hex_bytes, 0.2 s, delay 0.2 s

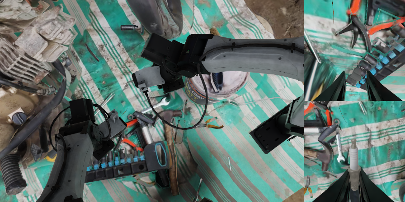R 22 695 202, -30 95 -1, -35 -10 93, 16. L -165 768 15, 0 100 -4, 69 -3 -72, 35. Camera 862, 0 98 20, 100 0 0

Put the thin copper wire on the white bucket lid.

75C6F862673B9DD9A1FFF96B75B8547FA7FC7FBA60
